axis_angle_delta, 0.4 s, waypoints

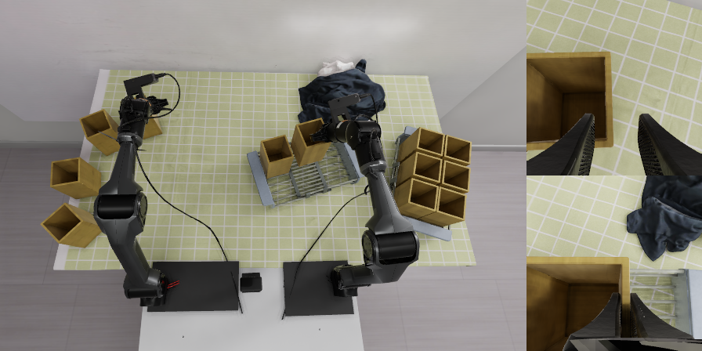R 427 -239 218, 51 15 -85, 27 -96 0, 6. L 555 327 173, 59 18 -79, 29 -96 0, 29. Camera 3 0 982, 35 -5 -94, -4 -100 4

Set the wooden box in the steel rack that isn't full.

right position: 0.1 0.1 -0.7; rotation: -0.01 -0.52 -0.85 0.8; gripper: 0.0
left position: 0.8 0.6 -0.3; rotation: -0.12 0.03 0.99 1.5; gripper: 3.0
